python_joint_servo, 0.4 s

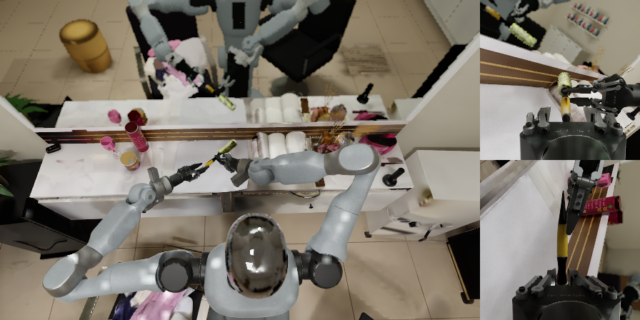R joints -126 -69 83 116 41 -25 5, 498 123 152, 55 62 -56, 44 35 83, 20. L joints 132 -9 -78 -119 -104 17 21, 455 180 164, 58 -76 -28, -55 -62 55, 57. Camera -102 38 1234, 48 -2 -88, -3 -100 0
right.servo_j([-2.205, -1.207, 1.446, 2.018, 0.710, -0.434, 0.080])
right.gripper.move(0.020)
left.servo_j([2.305, -0.153, -1.362, -2.083, -1.809, 0.301, 0.359])
left.gripper.move(0.057)

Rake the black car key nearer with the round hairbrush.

right.gripper.move(0.000)
left.servo_j([2.314, -0.122, -1.340, -2.080, -1.817, 0.265, 0.348])
left.gripper.move(0.056)
